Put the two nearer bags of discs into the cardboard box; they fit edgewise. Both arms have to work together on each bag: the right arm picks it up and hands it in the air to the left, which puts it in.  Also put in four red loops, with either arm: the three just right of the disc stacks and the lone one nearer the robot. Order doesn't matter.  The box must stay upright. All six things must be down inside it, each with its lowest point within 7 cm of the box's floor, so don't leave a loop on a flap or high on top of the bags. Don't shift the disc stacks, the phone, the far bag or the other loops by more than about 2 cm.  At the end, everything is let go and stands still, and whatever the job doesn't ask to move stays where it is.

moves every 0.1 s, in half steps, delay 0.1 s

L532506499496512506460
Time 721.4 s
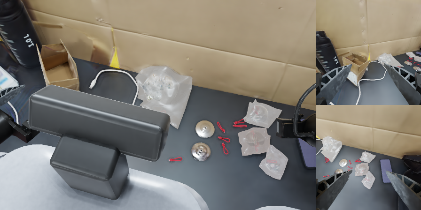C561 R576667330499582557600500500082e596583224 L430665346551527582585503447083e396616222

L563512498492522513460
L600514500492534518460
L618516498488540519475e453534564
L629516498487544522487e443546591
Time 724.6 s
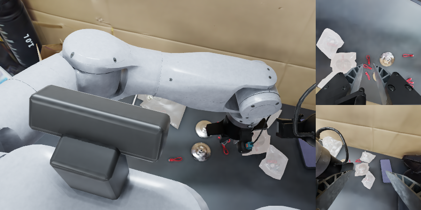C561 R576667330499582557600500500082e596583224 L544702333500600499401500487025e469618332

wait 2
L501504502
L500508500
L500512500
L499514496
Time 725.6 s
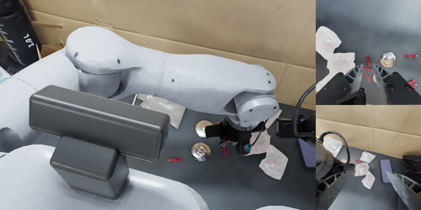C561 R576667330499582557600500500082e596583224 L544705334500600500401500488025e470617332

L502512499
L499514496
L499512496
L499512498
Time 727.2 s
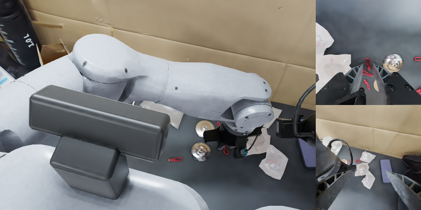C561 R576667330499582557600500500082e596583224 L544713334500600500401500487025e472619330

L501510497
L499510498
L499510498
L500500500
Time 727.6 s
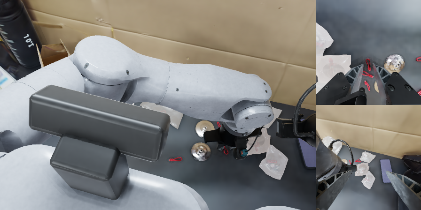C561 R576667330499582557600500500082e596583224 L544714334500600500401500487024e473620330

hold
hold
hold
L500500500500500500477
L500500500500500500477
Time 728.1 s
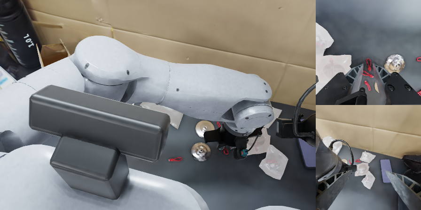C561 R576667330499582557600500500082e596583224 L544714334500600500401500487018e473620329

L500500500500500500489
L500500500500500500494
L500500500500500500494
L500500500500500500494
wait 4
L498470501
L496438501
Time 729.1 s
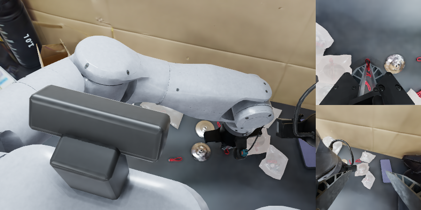C561 R576667330499582557600500500082e596583224 L544713334500600500401500487008e472619330

L480410516501508497494
L458402526501516497494
L424418542502526499494
L401438551502532499494
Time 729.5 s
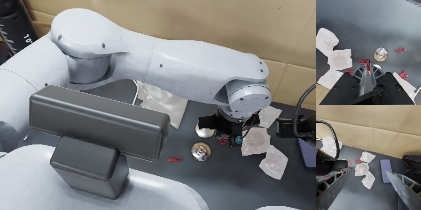C561 R576667330499582557600500500082e596583224 L537697336500600500400500496008e463610338

L386452556500534500494
L384454557500534500494e388438532
L384456557503534501494e390436520
L385454559504534501494
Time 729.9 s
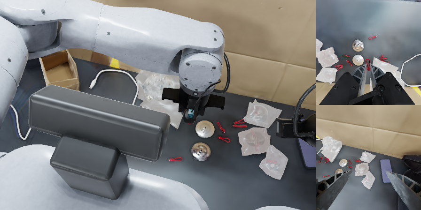C561 R576667330499582557600500500082e596583224 L515687346500600499402500521008e441600346

L386456556502532499494
L386456554500532500494
L386458554500532500494
L386460554502532499494
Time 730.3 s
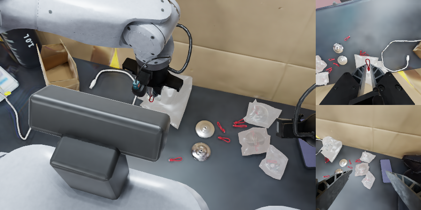C561 R576667330499582557600500500082e596583224 L492679357500600499411500546008e419592345

L383466553502532499494
L380470552500532500494
L381478554499532498494
L384482555499532498494
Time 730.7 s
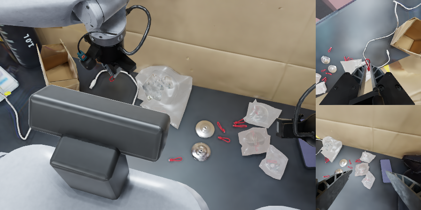C561 R576667330499582557600500500082e596583224 L471673366499600500424499565008e401588339

L355484563501540504494e493348456
L324484572500546506494e473392448
L308488569498548507494e465424449
L300492564495548508494e470440453
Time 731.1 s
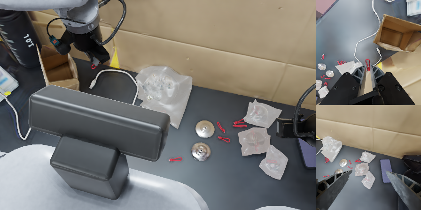C561 R576667330499582557600500500082e596583224 L457672376504600503439500579008e398571334

L312496551493544511494e481450464
L331498538493538511493e491460476
L386496520495522510493e496476484
L457496509498502507493
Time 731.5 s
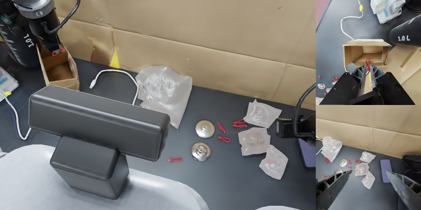C561 R576667330499582557600500500082e596583224 L431672385501600501460500592008e396564329

hold
hold
hold
hold
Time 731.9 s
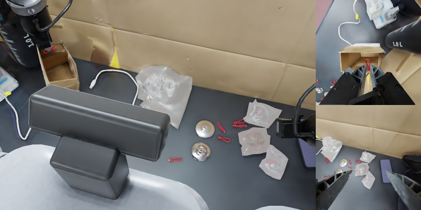C561 R576667330499582557600500500082e596583224 L429672385500600500460500592008e396563329

L500528500500502500493
L498558501500504500493
L496588495
L499602496498502501493
L498598494
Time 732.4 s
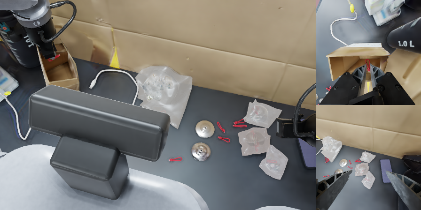C561 R576667330499582557600500500082e596583224 L429684386500600501462499592008e398569333

L499586496
L499562498
L499544498
L500522500
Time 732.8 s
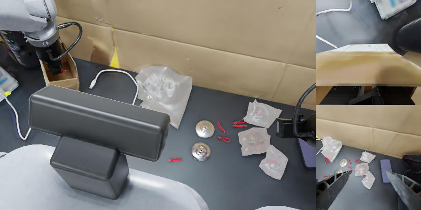C561 R576667330499582557600500500082e596583224 L428699385500600500462500593008e401577337

L500510500
L501504502502500499514
L501502502502500499511
L500502500499500498508
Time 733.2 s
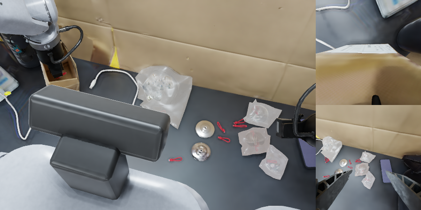C561 R576667330499582557600500500082e596583224 L428701385499600500462500593014e402579338

hold
hold
hold
hold
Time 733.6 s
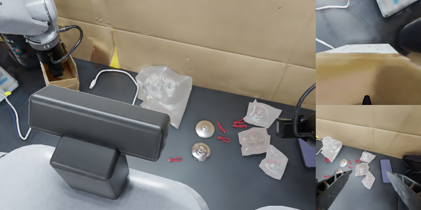C561 R576667330499582557600500500082e596583224 L428701385500600500462500593018e401578338

L500466500
L500432500
L504394505
L503376503
L530376495504484499500
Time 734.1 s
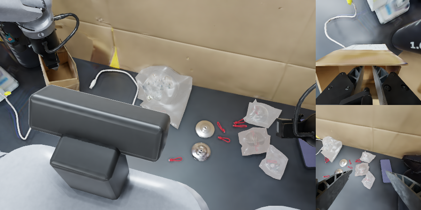C561 R576667330499582557600500500082e596583224 L428690384500600499462501593018e399572335

L557386486504468499500
L586432473502458499500
L598472471502452499500e526488512
L601500457499450498500e562468524
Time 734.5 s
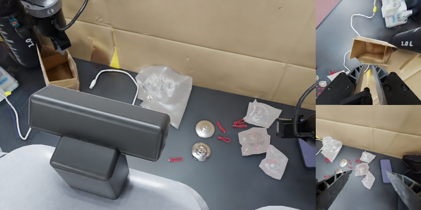C561 R576667330499582557600500500082e596583224 L438670382499600501443499582018e395564329

L601502457501446502500
L604506454499440504500e610446528
L608512450498434505500e620454527
L607522449498434507500e620472527
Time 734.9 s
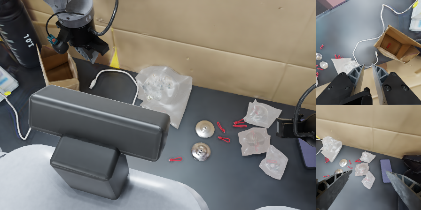C561 R576667330499582557600500500082e596583224 L459670374503600500417502555018e409559334

L603530450498436507500e609492526
L601534451498444505500
L596534459499450503500
L595534462501450502500
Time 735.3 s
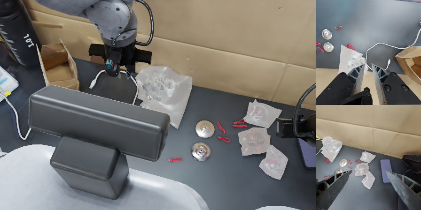C561 R576667330499582557600500500082e596583224 L479676365500600500401500512018e429557339

L595534462500450500500e563546522
L596534461500450500500e558554519
L598534458497448499500
L597534456497450499500
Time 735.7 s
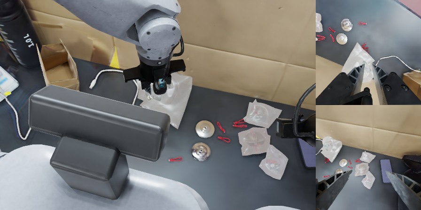C561 R576667330499582557600500500082e596583224 L495681359500600501403500477018e441564342

L596534459500450500500
L598536458500450500500
L600536460499450498500e563576497
L596540461499448498500e559584492
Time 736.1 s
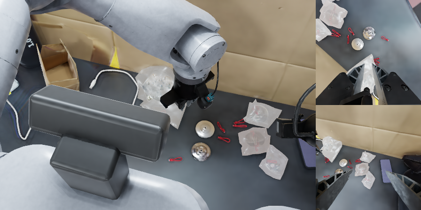C561 R576667330499582557600500500082e596583224 L516689351499600501422500438018e456577343

L595546457497446499500
L588548460499452498500
L583548464499454498500
L566540470499462498500
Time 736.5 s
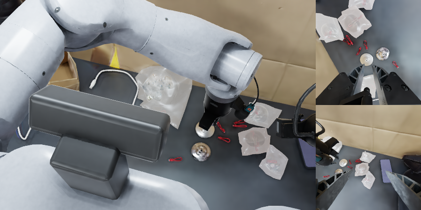C561 R576667330499582557600500500082e596583224 L534698344499600501450500413018e468593339

L554534474499470498500
L529518485497486499500
L512506491
hold
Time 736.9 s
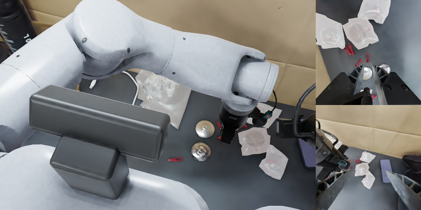C561 R576667330499582557600500500082e596583224 L542703340500600499465499406018e474602335

hold
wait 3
L501520502502496499500
L499540504502494499500
L497550497498494501500
